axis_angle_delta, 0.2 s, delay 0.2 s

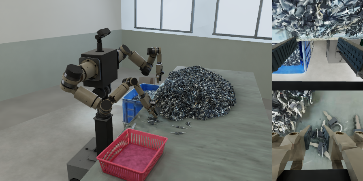R 528 -172 36, 47 23 -85, 4 -97 -24, 21. L 389 445 87, 3 -2 -100, -3 -100 2, 76. Camera 941 -1742 820, -32 88 -34, 94 34 0

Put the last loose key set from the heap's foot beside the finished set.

right position: -0.1 0.1 0.7; rotation: 0.65 0.75 0.06 0.4; gripper: 2.4
